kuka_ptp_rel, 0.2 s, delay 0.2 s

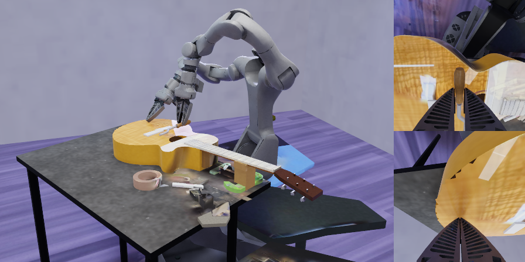R joints -97 -71 30 -138 -53 61 53, 487 -248 114, 69 20 -70, -28 96 0, 0. L joints -59 2 115 -112 -47 25 -62, 373 -61 148, 22 13 -97, -46 89 1, 20. Camera 942 1755 796, -31 -89 -34, -94 33 0

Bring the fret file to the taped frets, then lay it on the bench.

R: PTP_REL {A1 0.11, A2 -0.10, A3 -0.15, A4 0.08, A5 -0.07, A6 -0.06, A7 -0.09}
L: PTP_REL {A1 -0.23, A2 0.14, A3 0.00, A4 0.09, A5 0.04, A6 -0.26, A7 -0.23}
L: GRIP(0.0)
